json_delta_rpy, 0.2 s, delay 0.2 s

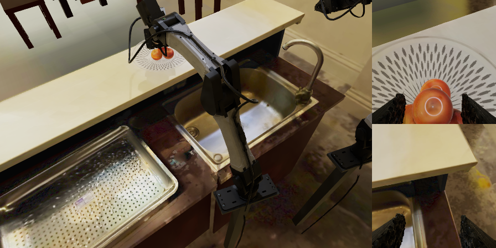R 446 -261 366, 81 3 -59, 4 -100 0, 51. L 547 353 317, 79 -14 -59, -17 -99 1, 50. Camera -278 487 814, 62 -15 -77, -31 -95 -6

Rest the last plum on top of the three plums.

{"left": {"position": {"x": -10.5, "y": 1.6, "z": 5.6}, "rotation": {"roll": 0.0, "pitch": -0.2, "yaw": 0.1}}}
